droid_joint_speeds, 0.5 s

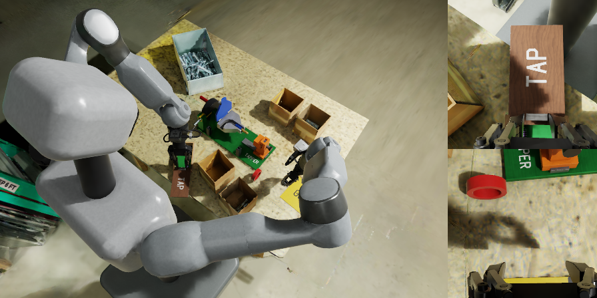R joints 56 47 -122 80 57 -10 -51, 527 -276 55, 2 24 -97, 100 -8 0, 74. L joints 121 69 -60 -115 -35 1 35, 297 94 41, -21 -16 -97, -61 79 0, 32. Camera -47 -406 1143, 41 33 -85, 63 -77 0

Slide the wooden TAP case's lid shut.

[0.14, -0.05, 0.06, 0.41, 0.08, -0.14, 0.14, 0.16, 0.00, 0.00, 0.00, 0.00, 0.00, 0.00, 0.00, 1.00]
